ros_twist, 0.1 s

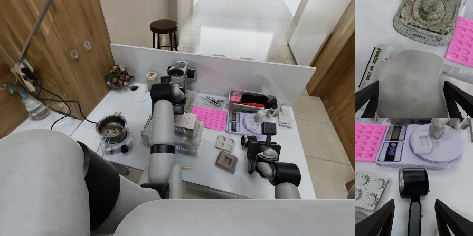R 468 -252 98, 81 -12 -58, -15 -99 0, 48. L 592 101 174, 58 4 -81, 7 -100 0, 75. Base. Camera 62 58 679, 69 1 -72, 0 -100 -1

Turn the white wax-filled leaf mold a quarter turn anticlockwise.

right_twist: {linear: {x: 0.000, y: 0.000, z: 0.000}, angular: {x: 0.00, y: 0.00, z: 0.00}}
right_gripper: {position: 0.048}
left_twist: {linear: {x: -0.007, y: 0.024, z: 0.016}, angular: {x: 0.11, y: -0.03, z: 0.73}}
left_gripper: {position: 0.070}
cmd_vel: {linear: {x: 0.000, y: 0.000}, angular: {z: 0.00}}
